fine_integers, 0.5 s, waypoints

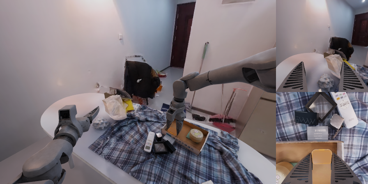R 423 -211 30, 0 0 -100, 70 71 0, 62. L 360 300 256, 97 15 -17, 15 -99 0, 119. Base. Camera -124 25 605, 89 0 -46, -1 -100 -1
42256,-21053,3013,-11902,-29070,-24,6200,35986,30031,25557,-23299,-1726,-19542,11856,0,0,0

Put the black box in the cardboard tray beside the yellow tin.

42252,-21012,2711,-11757,-29117,-55,7420,36001,30028,25561,-23289,-1726,-19553,11856,-6,-3,-5
